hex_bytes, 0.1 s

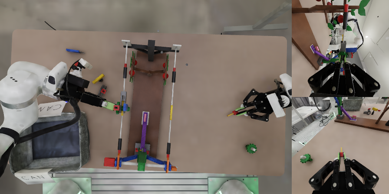R 355 793 -39, -77 53 -35, -42 -1 91, 15. L -127 644 -17, 94 -3 -34, -4 -100 0, 10. Camera 852, -2 100 2, 100 2 0

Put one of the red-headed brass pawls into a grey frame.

8047FC7F68007FD809FF5800800800800800800FFF
